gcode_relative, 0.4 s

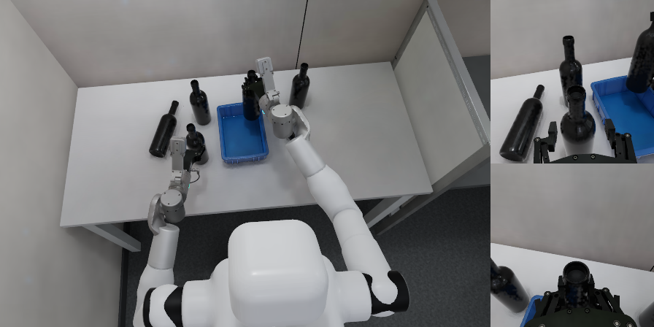R 695 -8 288, 89 28 -36, 30 -95 -1, 26. L 499 211 230, 94 -12 -33, -13 -99 -1, 62. Camera -23 44 1222, 40 -1 -91, -7 -100 -2

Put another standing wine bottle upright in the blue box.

T1 G91 G1 X2.4 Y5.3 Z-0.9 A0.0 B0.0 C0.0 S0.0
T2 G91 G1 X1.7 Y2.5 Z-0.1 A-0.3 B0.4 C0.5 S61.2
